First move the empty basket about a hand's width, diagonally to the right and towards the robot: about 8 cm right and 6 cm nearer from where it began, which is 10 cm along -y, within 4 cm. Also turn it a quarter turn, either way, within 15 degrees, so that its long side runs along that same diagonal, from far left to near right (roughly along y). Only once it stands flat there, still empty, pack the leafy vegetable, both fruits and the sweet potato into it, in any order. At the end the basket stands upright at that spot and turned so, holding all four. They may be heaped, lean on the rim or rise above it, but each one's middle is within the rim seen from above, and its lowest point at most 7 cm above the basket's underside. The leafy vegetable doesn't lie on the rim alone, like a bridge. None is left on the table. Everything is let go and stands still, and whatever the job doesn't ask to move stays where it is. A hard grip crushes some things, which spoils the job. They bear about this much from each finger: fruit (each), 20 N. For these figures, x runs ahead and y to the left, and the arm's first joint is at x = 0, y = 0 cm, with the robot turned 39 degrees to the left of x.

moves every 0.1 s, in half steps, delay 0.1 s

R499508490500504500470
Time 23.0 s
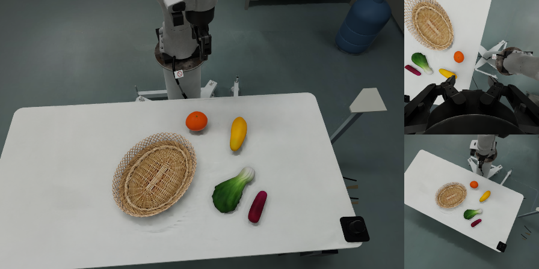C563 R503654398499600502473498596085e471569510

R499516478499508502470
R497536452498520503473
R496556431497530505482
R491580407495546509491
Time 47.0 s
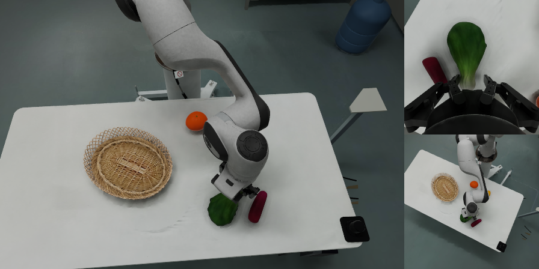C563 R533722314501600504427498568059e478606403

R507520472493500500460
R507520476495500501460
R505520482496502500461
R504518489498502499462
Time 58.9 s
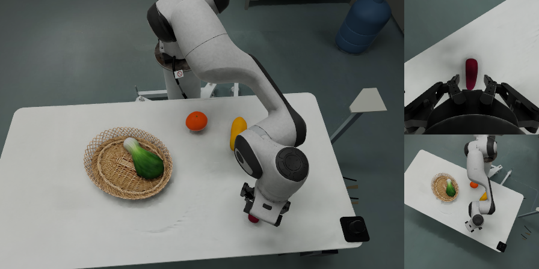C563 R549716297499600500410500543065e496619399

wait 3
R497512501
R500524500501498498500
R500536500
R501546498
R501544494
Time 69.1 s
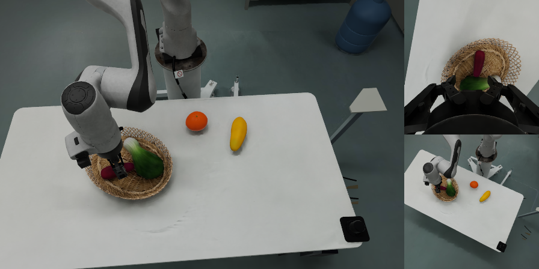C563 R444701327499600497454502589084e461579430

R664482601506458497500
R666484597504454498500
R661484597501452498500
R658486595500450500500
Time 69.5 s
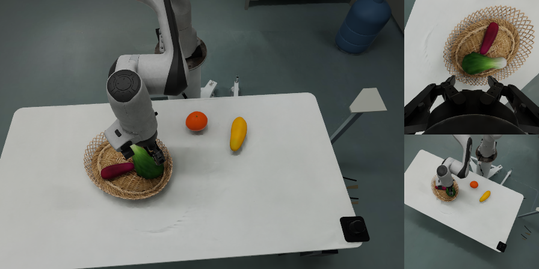C563 R468700336500600500435500576085e468573435

R653488595500450500500
R651490594500450500500
R650494593500450500500
R648496592500452500500
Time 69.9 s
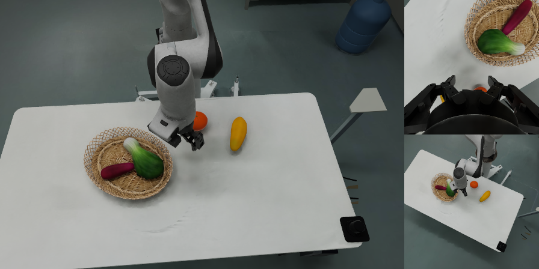C563 R493699345500600500417500556085e476570441

R646500591500454500500
R643506589500458500500
R639514587502462501500
R623526580502468501500
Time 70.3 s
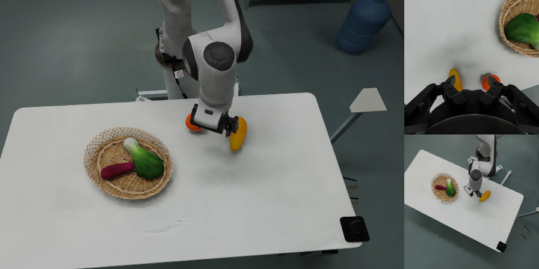C563 R518699354501600499406501534085e483568444

R609538572502474501500
R580558557501484503500
R563576547502492501500
R537580535
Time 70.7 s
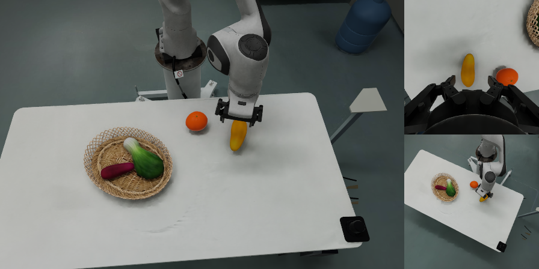C563 R535702362500600499402500519085e486569442

R517576526e508526449
R502556517e507518467
R495534513
R494516510
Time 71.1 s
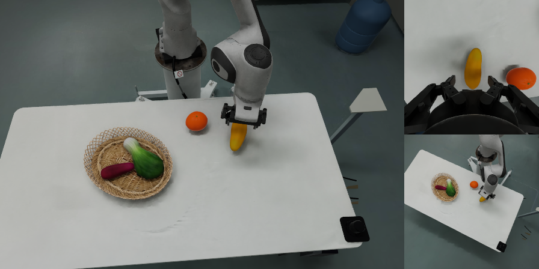C563 R540711365501600500402501517085e487572436

R495506509
R495504509
R495504509
R495504509
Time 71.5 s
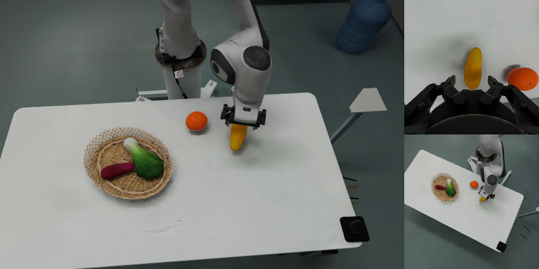C563 R539712365501600500402501518085e487572435

R495502509
R495502509
R496502507
R497500505
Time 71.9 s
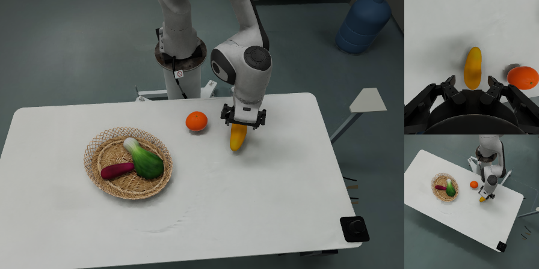C563 R539713366501600500402501519085e488572435

R498500503
hold
hold
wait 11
R500510500
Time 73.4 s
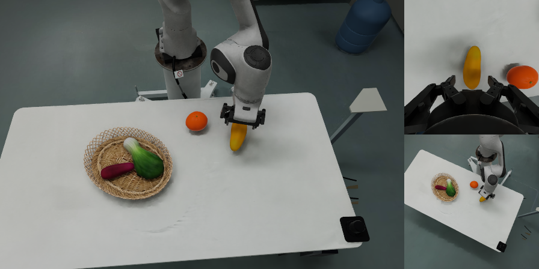C563 R539713366500600500402500519085e488572435

R500520500
R500542500
R503562499
R505570499
R508572498
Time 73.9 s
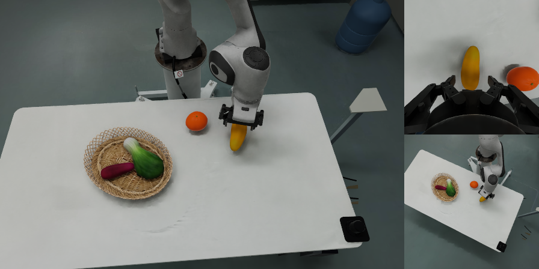C563 R538716366499600498402499519085e488573434

R509562496
R511552493
R513536489503500499468
R512524486501500498468
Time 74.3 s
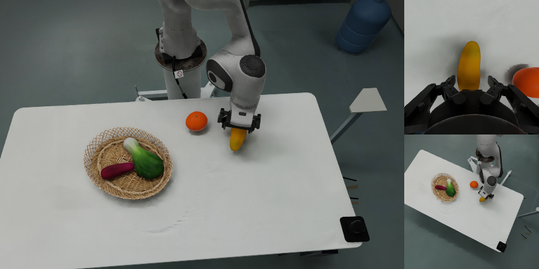C563 R537724368499600499402499519083e489577429

R513516485501500498471
R512512484501500498480
R509514484503500499489
R508514486
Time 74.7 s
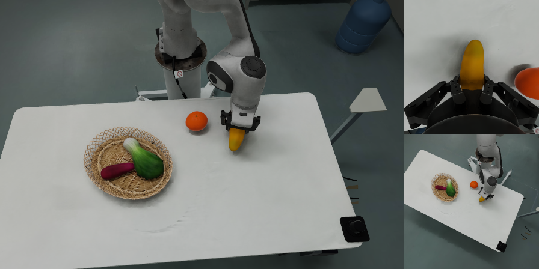C563 R538724368499600499402500518054e489577428

R507514488
R505514491
R504502498
R501490503
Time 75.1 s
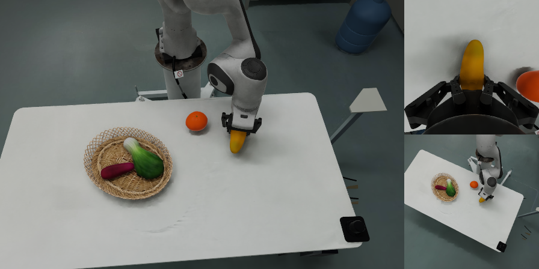C563 R539724366500600498402500519054e489578427

R500460504
R500432507
R499398506
R493370508
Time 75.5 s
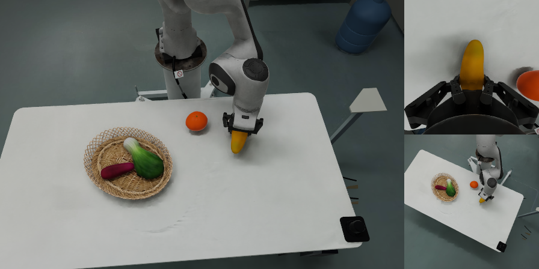C563 R540722365501600500402501519054e489577428

R485374510
R482390515
R482426520
R482456524
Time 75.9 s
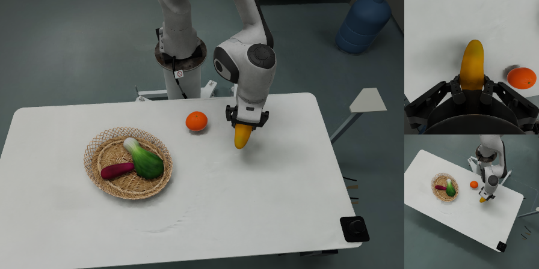C563 R541708363501600499402501520054e488572436

R482476527
R481486529
R482486527
R485484526
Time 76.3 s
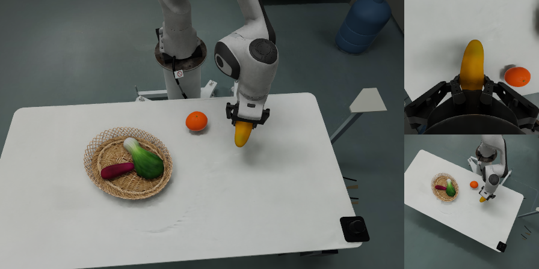C563 R541706363500600499402501519054e488570439

R485484522
R489484515
R492488509
R496494502
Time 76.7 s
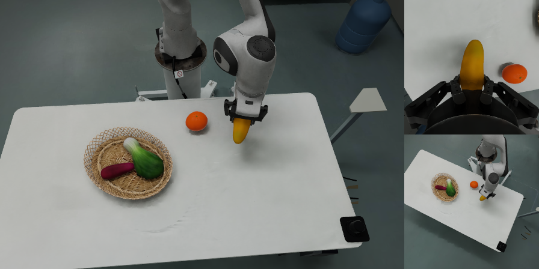C563 R539704366500600500402500519054e488569442

hold
R501504498
R502506497
R504504498
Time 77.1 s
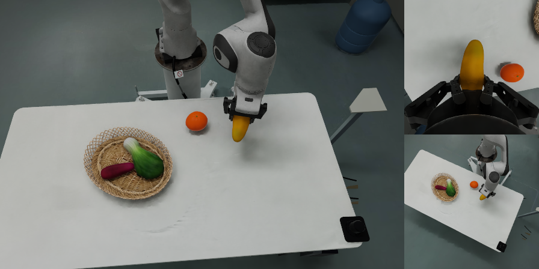C563 R538703367499600500402499518054e488568444

R505504496
R505504496
R505504496
R505504496
R505504496
R492502493
R480500491
R449496485499504497500
R423492481
R388486478498506499500
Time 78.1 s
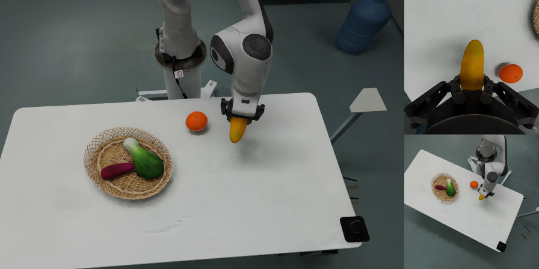C563 R535704365500600501402500519054e487568444

R361482478497508501500
R340478477496510502500
R330474479495512504500
R326474481495514504500
